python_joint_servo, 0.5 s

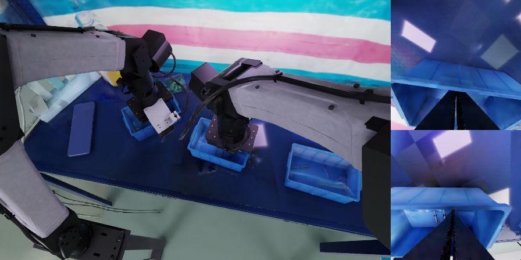R joints 50 128 97 -60 0 60, 270 10 18, -1 -1 -100, -18 -98 2, 3. L joints -15 111 72 -50 0 116, 332 220 15, 0 0 -100, -74 67 -1, 3. Camera 48 -6 550, 43 19 -88, 20 -97 -11
right.servo_j([0.871, 2.228, 1.694, -1.049, 0.003, 1.043])
right.gripper.move(0.003)
left.servo_j([-0.264, 1.944, 1.249, -0.868, -0.002, 2.032])
left.gripper.move(0.003)

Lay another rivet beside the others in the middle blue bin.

right.servo_j([0.869, 2.208, 1.708, -1.075, -0.001, 1.041])
right.gripper.move(0.018)
left.servo_j([-0.253, 1.895, 1.352, -1.041, -0.007, 2.009])
left.gripper.move(0.000)
